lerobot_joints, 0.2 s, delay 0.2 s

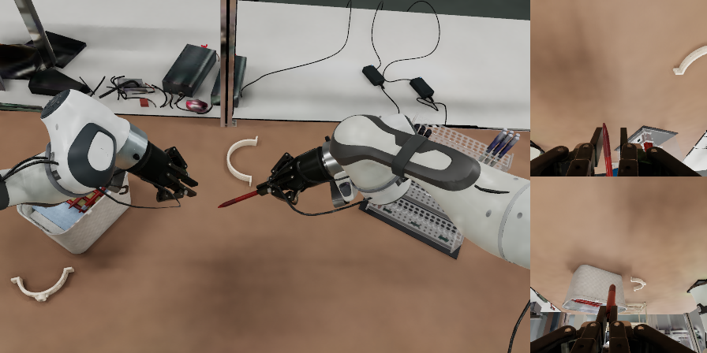R joints 8 7 22 -120 64 135 76, 497 -88 311, -1 76 -65, -100 -2 -1, 8. L joints -10 12 -27 -115 -41 143 -89, 514 80 284, 5 -61 -79, 99 -5 9, 22. Camera -10 -6 1097, 57 -9 -82, -3 -100 9
{"right_j1.pos": 8.1, "right_j2.pos": 6.9, "right_j3.pos": 22.4, "right_j4.pos": -119.6, "right_j5.pos": 63.7, "right_j6.pos": 135.1, "right_j7.pos": 75.6, "right_grip.pos": 9, "left_j1.pos": -10.0, "left_j2.pos": 12.0, "left_j3.pos": -26.8, "left_j4.pos": -115.1, "left_j5.pos": -41.1, "left_j6.pos": 142.9, "left_j7.pos": -89.3, "left_grip.pos": 25}

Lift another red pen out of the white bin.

{"right_j1.pos": 5.7, "right_j2.pos": 2.7, "right_j3.pos": 18.8, "right_j4.pos": -119.2, "right_j5.pos": 49.2, "right_j6.pos": 128.9, "right_j7.pos": 90.6, "right_grip.pos": 0, "left_j1.pos": -8.9, "left_j2.pos": 10.0, "left_j3.pos": -25.9, "left_j4.pos": -116.5, "left_j5.pos": -35.3, "left_j6.pos": 138.8, "left_j7.pos": -78.1, "left_grip.pos": 25}
